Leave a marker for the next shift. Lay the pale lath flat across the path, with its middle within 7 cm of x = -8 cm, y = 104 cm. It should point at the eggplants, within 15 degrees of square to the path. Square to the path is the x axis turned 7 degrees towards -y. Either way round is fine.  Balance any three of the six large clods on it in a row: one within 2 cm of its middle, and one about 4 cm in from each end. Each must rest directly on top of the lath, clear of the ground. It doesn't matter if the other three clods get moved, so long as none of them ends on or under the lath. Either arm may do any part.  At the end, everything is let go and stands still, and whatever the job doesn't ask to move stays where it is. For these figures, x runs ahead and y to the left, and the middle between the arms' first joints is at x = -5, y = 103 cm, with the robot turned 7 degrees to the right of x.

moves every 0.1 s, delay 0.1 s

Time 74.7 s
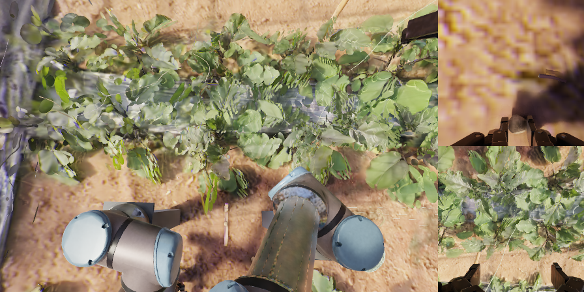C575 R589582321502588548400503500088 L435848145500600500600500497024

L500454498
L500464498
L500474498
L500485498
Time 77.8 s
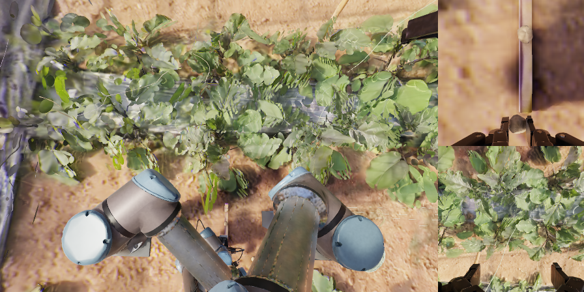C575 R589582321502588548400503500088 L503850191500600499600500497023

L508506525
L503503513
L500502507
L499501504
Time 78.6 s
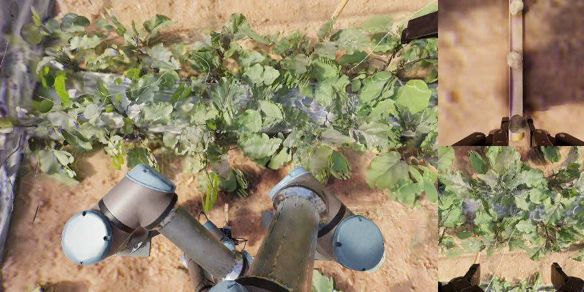C575 R589582321502588548400503500088 L506852199500600500600500497023

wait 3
L500504499
L499507499
L499511499
L499513499
L499513500
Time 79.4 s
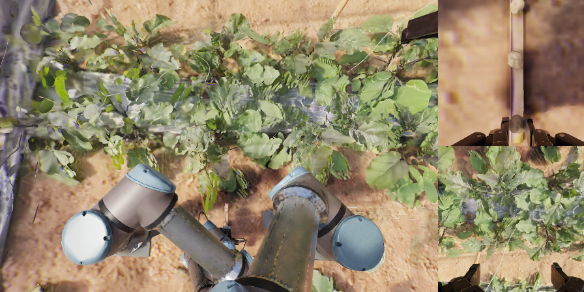C575 R589582321502588548400503500088 L506854199500600500600500497022

L500513500
L500511500
L500509500
L500506500
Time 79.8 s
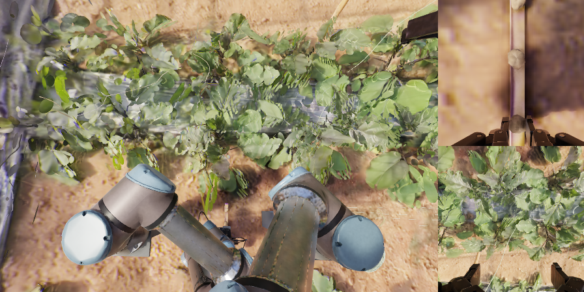C575 R589582321502588548400503500088 L506857199500600500600500497022

L500505500
L500503500500500500522
L500502500500500500522
L500501500500500500522
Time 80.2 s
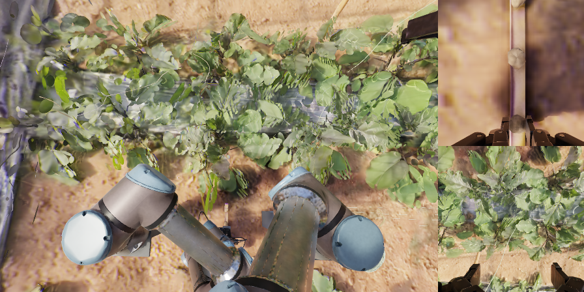C575 R589582321502588548400503500088 L506858199500600500600500497022

L500500500500500500522
L500500500500500500521
L500500500500500500505
hold
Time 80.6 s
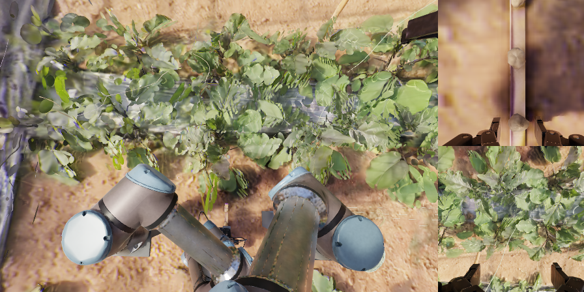C575 R589582321502588548400503500088 L506858199500600500600500497044

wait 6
L500493500
L500486500
L500472500
L502459498
L502450498
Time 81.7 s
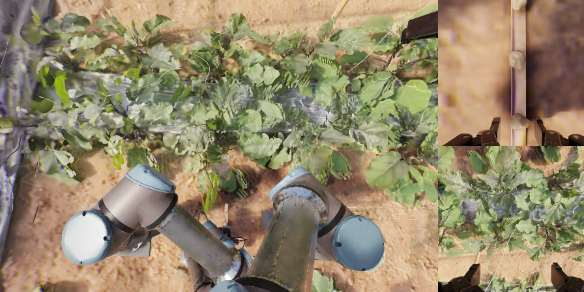C575 R589582321502588548400503500088 L505855199500600500600500497044

L502444498
L501442498
L501440499
L501454499
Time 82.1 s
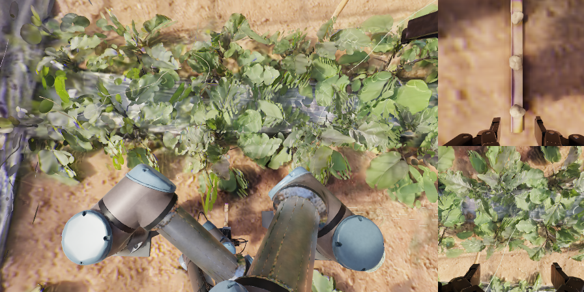C575 R589582321502588548400503500088 L505843199500600500600500497044

L501468499
L501481499
L501490499
L501495499
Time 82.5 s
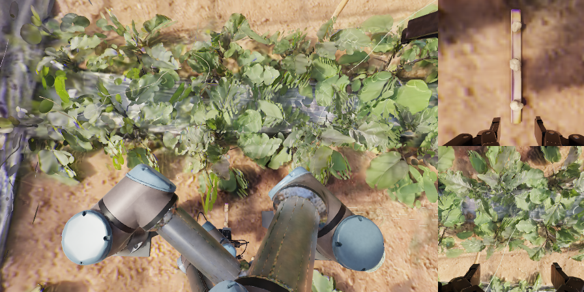C575 R589582321502588548400503500088 L505834199500600500600500497044

L501500499
L501502499
L501504499
L500504499
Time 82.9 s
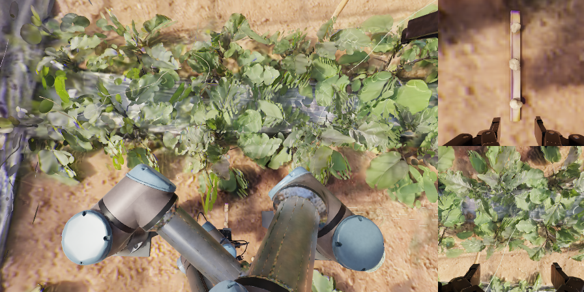C575 R589582321502588548400503500088 L505832199500600500600500497044

L500504500
L498503501
L498502501
hold
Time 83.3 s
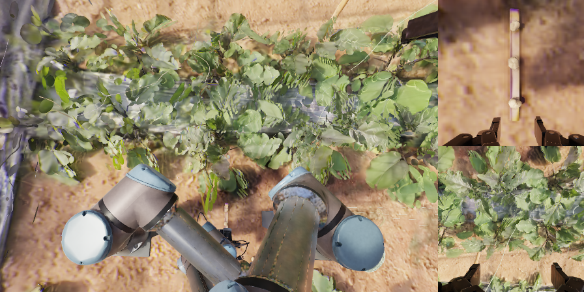C575 R589582321502588548400503500088 L506833199500600499600500497044

hold
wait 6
L502499499
L502499499
hold
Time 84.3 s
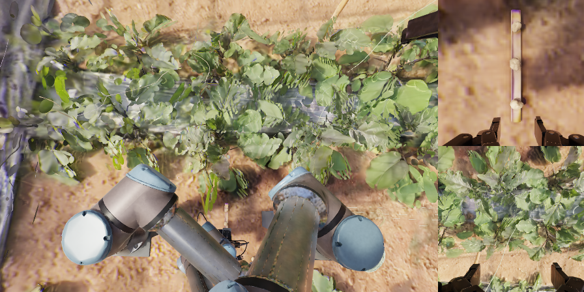C575 R589582321502588548400503500088 L505833199500600500600500497044

hold
hold
hold
hold
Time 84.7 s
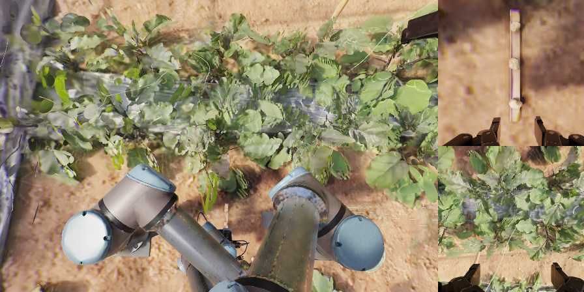C575 R589582321502588548400503500088 L506833199500600500600500497044

done
